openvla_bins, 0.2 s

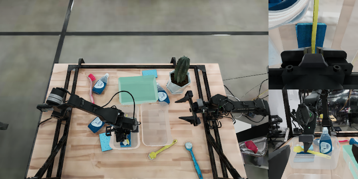R 231 106 869, -99 9 -8, -11 -88 46, 80. L -53 259 969, 21 60 77, 98 -16 -14, 8. Camera 1043, 0 -42 -91

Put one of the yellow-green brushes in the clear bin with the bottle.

128 128 128 128 128 128 255 128 128 128 129 127 128 0
